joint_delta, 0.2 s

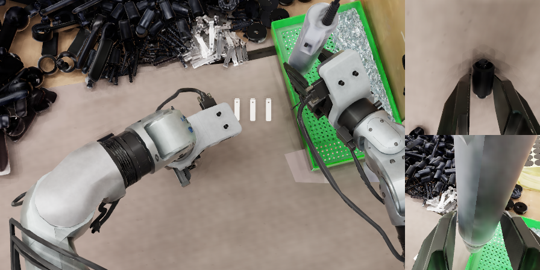R joints -46 -31 15 8 32 28 20, 416 -70 133, 76 58 -30, 61 -80 -1, 38. L joints -96 37 -95 21 -78 65 -15, 295 90 15, 2 -6 -100, -85 -52 2, 19. Camera 142 8 852, 22 7 -97, 6 -100 -6

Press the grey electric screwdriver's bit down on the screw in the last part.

R500500500500500500500463 L500497498503498507504481
